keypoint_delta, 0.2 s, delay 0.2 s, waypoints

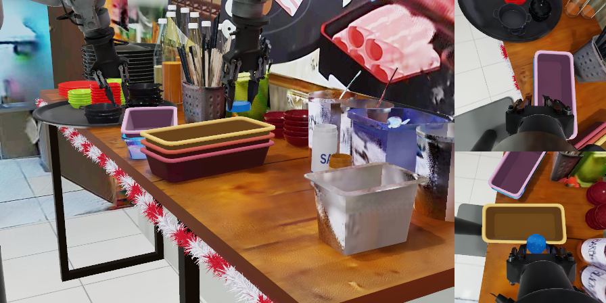R 26 238 1199, -9 98 20, 83 -4 56, 50. L -264 278 1410, 17 95 28, 97 -20 11, 29. Camera 392, 0 27 96, 100 0 0

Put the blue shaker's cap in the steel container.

R549500380531504510513496490 L507490482511499492501501500
